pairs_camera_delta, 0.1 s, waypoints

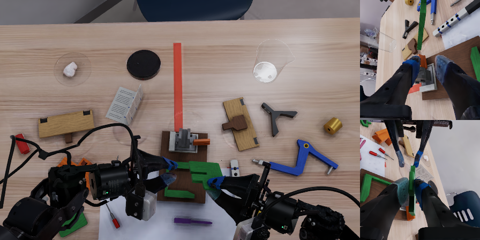R 54 117 663, -90 -32 28, 16 -86 -48, 6. L -12 97 701, 90 -8 44, -12 90 42, 17. Camera 814, 0 -33 -94

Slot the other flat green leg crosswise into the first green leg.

R: position x=+0 y=+0 z=-1 rotation rx=-0.1 ry=-0.1 rz=-0.3 grip=-6 | L: position x=-33 y=+16 z=+5 rotation rx=-5.4 ry=-2.2 rz=-4.0 grip=+1
